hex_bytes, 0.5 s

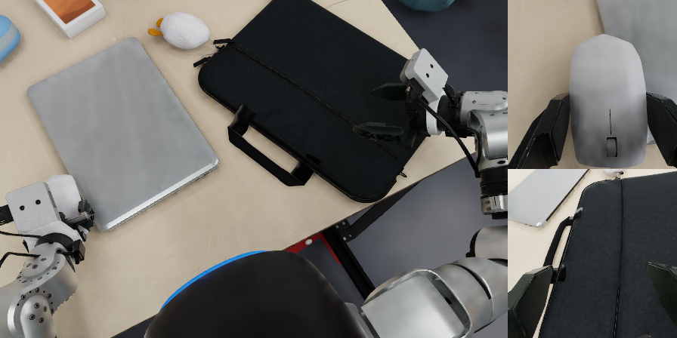R 177 582 335, -81 49 33, 47 20 86, 80. L -289 637 189, -28 67 69, 92 -1 38, 59. Camera 695, 0 93 38, 100 0 0

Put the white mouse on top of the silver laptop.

8008008008008008000009739E39B97487E88AD720
